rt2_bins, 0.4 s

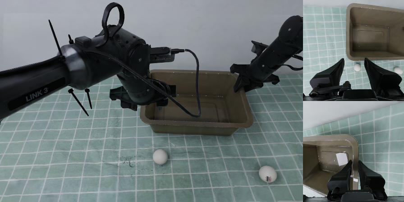R 492 -246 86, 18 27 -94, -5 -96 -28, 15. L 368 36 154, 34 -13 -93, -6 -99 11, 55. Camera 10 21 547, 68 1 -73, 0 -100 -2

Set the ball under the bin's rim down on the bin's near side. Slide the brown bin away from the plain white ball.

0 128 128 128 128 128 128 231 173 140 125 115 130 130 112
